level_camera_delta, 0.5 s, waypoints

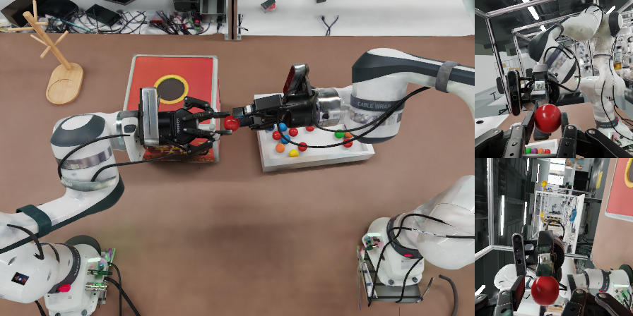R 9 554 326, -99 1 -14, -1 99 14, 53. L -16 554 312, 99 0 10, 10 18 -98, 35. Camera 1027, 2 92 38, 100 -2 0

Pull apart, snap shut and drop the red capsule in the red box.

R503500489504505501499 L500500499500500500465
